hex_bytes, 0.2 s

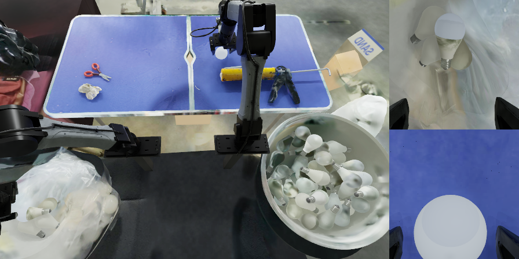R 147 702 735, -2 98 17, 99 0 12, 81. L -609 739 41, -21 98 -6, -31 -1 95, 73. Camera 938, 2 91 41, 100 -2 0

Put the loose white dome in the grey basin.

7F880481C8008008002AF8008008008008008003FE
